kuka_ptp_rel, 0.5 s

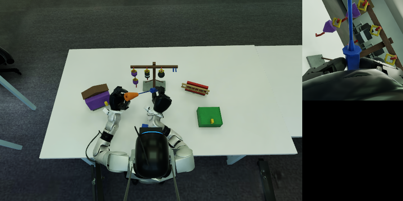R joints -39 0 41 -7 -25 67 -66, 381 -23 183, 91 39 -10, 28 -43 86, 18, tips -28 74 127, -28 100 122, -56 44 53. L joints -18 40 -16 -13 -65 -20 5, 287 114 274, -24 -67 70, 82 25 52, 37, tips 25 60 123, 30 109 125, 53 41 49. Camera -126 -10 995, 48 1 -88, 0 -100 -2

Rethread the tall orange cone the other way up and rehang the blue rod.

R: GRIP(0.4)
L: PTP_REL {A1 1.80, A2 2.39, A3 2.20, A4 -2.21, A5 -2.78, A6 0.57, A7 -0.41}
L: GRIP(23.6)
